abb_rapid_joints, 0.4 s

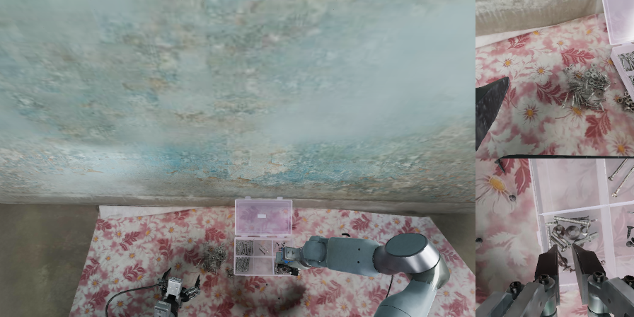R joints 15 55 -109 84 50 -15 -15, 378 -161 66, 2 25 -97, 100 -3 1, 14. L joints 114 -73 -29 -123 -11 14 -2, 310 204 226, 82 -14 -56, -16 -99 0, 101. Camera 73 21 1469, 49 2 -87, 6 -100 1
T_ROB_R: MoveAbsJ [15.0,55.3,-108.8,84.2,50.1,-15.2,-15.1], vmax, fine, tool0;
T_ROB_R: g_MoveTo 13.9;
T_ROB_L: MoveAbsJ [113.8,-72.9,-28.6,-122.7,-10.9,13.5,-2.1], vmax, fine, tool0;
T_ROB_L: g_MoveTo 101.4;

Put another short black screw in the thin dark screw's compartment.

T_ROB_R: MoveAbsJ [7.7,51.4,-109.0,93.4,45.8,-18.0,-4.9], vmax, fine, tool0;
T_ROB_R: g_MoveTo 13.0;
